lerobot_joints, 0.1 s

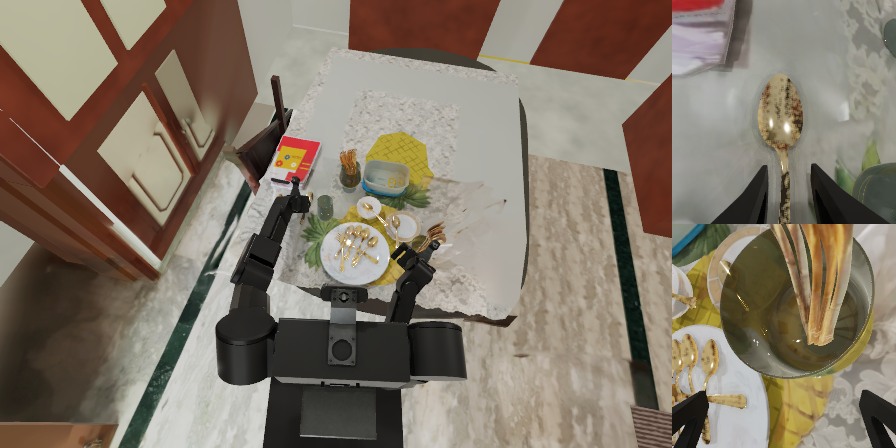R joints -2 -10 -11 -119 0 -24 81, 373 -239 119, 60 -3 -80, -52 -78 -36, 99. L joints 44 -11 -29 42 45 -3 -46, 642 151 26, 51 -35 -78, -17 -94 31, 27. Camera -132 13 1248, 49 1 -87, 4 -100 1
{"right_j1.pos": -1.9, "right_j2.pos": -10.5, "right_j3.pos": -10.8, "right_j4.pos": -118.5, "right_j5.pos": -0.1, "right_j6.pos": -24.3, "right_j7.pos": 81.1, "right_grip.pos": 99, "left_j1.pos": 43.7, "left_j2.pos": -11.2, "left_j3.pos": -28.6, "left_j4.pos": 41.7, "left_j5.pos": 45.3, "left_j6.pos": -3.1, "left_j7.pos": -46.2, "left_grip.pos": 27}

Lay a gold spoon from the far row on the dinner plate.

{"right_j1.pos": -1.9, "right_j2.pos": -10.5, "right_j3.pos": -10.8, "right_j4.pos": -118.5, "right_j5.pos": -0.1, "right_j6.pos": -24.3, "right_j7.pos": 81.1, "right_grip.pos": 99, "left_j1.pos": 44.5, "left_j2.pos": -10.6, "left_j3.pos": -29.3, "left_j4.pos": 39.2, "left_j5.pos": 44.7, "left_j6.pos": -3.8, "left_j7.pos": -45.2, "left_grip.pos": 28}
